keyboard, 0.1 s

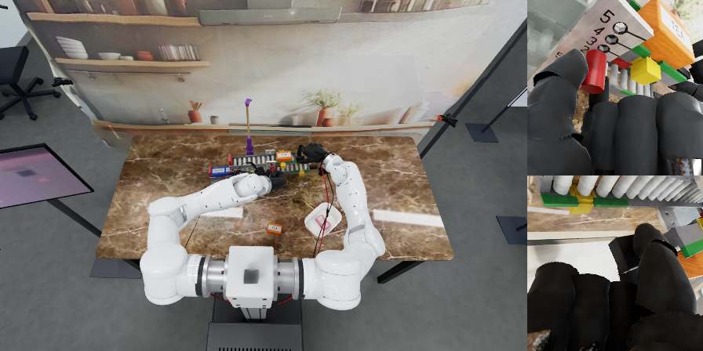R 168 1077 757, -88 46 -4, 5 0 -100, 9, tips 17 -133 202, 20 -152 185, -24 -127 100, -12 -128 91, 9 -120 81. L 46 1104 696, -18 48 86, 96 27 6, 15, tips -17 130 201, -10 147 189, -28 125 101, -16 123 93, 2 118 87. Camera 1264, 0 85 53, 100 0 0

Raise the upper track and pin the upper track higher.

R> x9 L> d1 r1 l1 x15
